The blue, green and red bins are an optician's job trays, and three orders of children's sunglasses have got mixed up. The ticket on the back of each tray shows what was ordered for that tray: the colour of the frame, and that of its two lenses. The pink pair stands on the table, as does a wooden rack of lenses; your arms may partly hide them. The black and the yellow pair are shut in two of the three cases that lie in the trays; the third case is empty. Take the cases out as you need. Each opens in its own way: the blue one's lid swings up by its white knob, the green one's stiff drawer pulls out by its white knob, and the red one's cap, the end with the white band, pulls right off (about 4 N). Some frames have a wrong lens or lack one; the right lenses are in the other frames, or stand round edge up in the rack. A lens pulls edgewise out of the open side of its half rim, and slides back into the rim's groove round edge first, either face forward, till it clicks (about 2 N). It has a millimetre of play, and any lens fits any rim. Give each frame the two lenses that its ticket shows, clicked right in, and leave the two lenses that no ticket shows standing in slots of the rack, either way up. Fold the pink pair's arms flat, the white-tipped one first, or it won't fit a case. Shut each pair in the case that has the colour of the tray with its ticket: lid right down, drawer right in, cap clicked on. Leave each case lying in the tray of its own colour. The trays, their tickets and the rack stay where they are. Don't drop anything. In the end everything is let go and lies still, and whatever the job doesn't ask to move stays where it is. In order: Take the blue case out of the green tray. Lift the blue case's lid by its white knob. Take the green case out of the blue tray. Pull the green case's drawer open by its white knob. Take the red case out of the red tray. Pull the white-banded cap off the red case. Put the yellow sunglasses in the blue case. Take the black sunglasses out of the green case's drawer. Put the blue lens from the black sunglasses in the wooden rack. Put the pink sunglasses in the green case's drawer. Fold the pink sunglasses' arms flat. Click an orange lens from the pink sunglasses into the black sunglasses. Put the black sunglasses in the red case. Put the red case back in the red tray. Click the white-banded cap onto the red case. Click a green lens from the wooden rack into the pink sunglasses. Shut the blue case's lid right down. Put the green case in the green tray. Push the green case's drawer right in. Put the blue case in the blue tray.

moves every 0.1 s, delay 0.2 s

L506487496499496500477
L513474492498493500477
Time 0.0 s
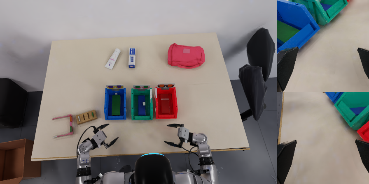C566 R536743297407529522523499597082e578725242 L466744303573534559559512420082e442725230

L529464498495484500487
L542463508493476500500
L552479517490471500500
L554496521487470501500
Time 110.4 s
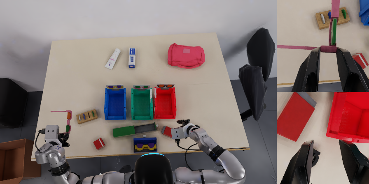C566 R550736308463580546480444581035e587682251 L416719294513574566599485497021e431706240

R476493496513482495500 L542490500516509496490
R476493497514483495500 L542492499514508496490e507509482
R471491497517479494500 L551494499516509495490e511515483
R464488496521475493500 L576492497521517489490
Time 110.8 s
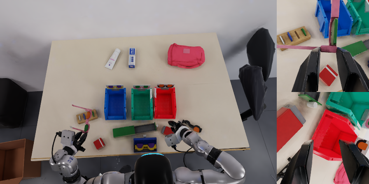C566 R539732307455572553455430556035e587683252 L436716295533552579594479475021e437719237

R464487496522474493500 L580495498523518490490
R463487495522474493500 L571502501521515493490
R464487495521474492500 L564517507516512495490e541526475
R464488494521474492500 L559526512514509497490e538516468
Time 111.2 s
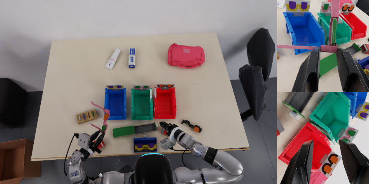C566 R527727307443561556438424520035e587686255 L464716295555525580583475451021e446729233

R465490494521474491500e496520518 L556532516512507497490
R466491495521474491500e494520520 L557533518513507498490
R467487497523475492500 L545529513509506499490
R468487497523475491500 L534524508506505500490
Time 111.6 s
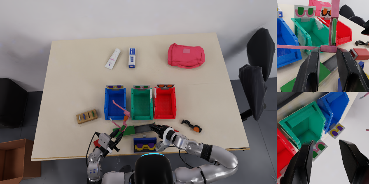C566 R515722305432553550432428484035e585691261 L481725300563511577577477440021e459735227

R475492497517480493500 L519512503504502500490
R482497497512486494500 L508505501
R491502498505493497500 L502500500e496498498
R496502498502496499500 Le495498498
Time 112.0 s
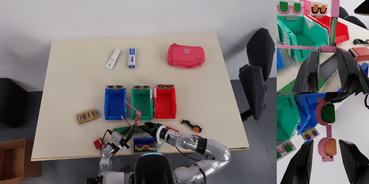C566 R505717304423547543437442449035e582694268 L492732303567506574573481435021e465737226

R499503499 L501499499
R498502498 L501498499
R498502498 L500498499
R498502498 L500498499
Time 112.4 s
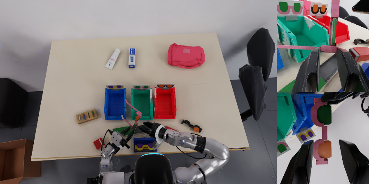C566 R503717304422546542438445444035e581695269 L492733303567506574574481435021e464736226

R499502499
hold
hold
hold
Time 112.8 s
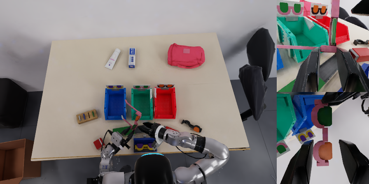C566 R503717304422547541438445444035e581695269 L492732303566505575574481435021e464736225

hold
R495501504501501499482
R492502508503501499482
R493501509503501499490
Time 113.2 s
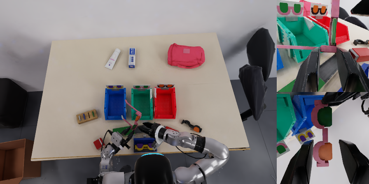C566 R502718304421547541438445444027e581696270 L492732303567505574574481435021e464736225

R495501510503502499500
R494501507
R494502507
R497500505
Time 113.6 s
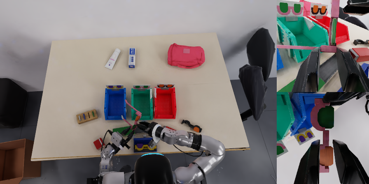C566 R499719306422546542438447443017e578698273 L492732303567506574574481435021e464736225

R497500505
R496500505
R494501505
R496500505
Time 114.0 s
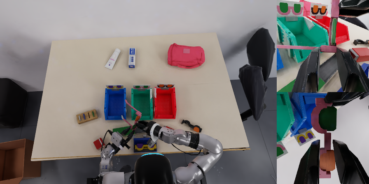C566 R498720307422547542437447443017e577699275 L492732303567506574574481435021e464736225

R498499503501500500483
R500498502501500500483
R501498502501501500493
R501498502501501500493
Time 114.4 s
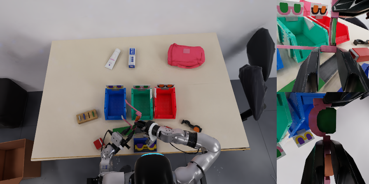C566 R496720308422546542438446443008e576700276 L492732303566506575574481435021e464736225

R501498502501501500493
R501498502
R501498502
R501498502
R501498502
R501498502
R501499502
hold
L500501500499501500514
L500501500499501500511
L500501500499500500508
R496500495
R496500495
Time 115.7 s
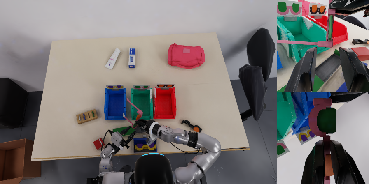C566 R498720310424546545435448444008e576699276 L492732303568506574573481434030e464736225

R497500496
R498500497
R499500498
hold
